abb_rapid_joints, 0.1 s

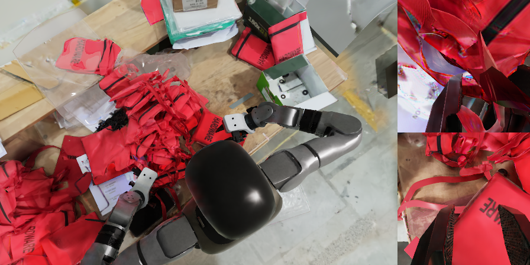R joints 10 -84 5 -39 48 15 36, 174 -101 114, 20 76 -62, 97 -26 0, 34. L joints -7 88 -30 -38 -51 42 -15, 165 167 19, 20 -35 -92, -85 -53 2, 21. Camera 24 53 876, 25 -13 -96, -52 -86 -2
T_ROB_R: MoveAbsJ [9.7,-84.0,5.0,-39.1,48.4,15.4,36.4], vmax, fine, tool0;
T_ROB_R: g_MoveTo 33.8;
T_ROB_L: MoveAbsJ [-6.6,88.0,-30.0,-38.4,-50.6,41.7,-15.0], vmax, fine, tool0;
T_ROB_L: g_MoveTo 20.5;

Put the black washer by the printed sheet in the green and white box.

T_ROB_R: g_MoveTo 33.9;
T_ROB_L: MoveAbsJ [-6.6,88.1,-29.5,-38.6,-50.5,40.4,-15.0], vmax, fine, tool0;
T_ROB_L: g_MoveTo 20.0;
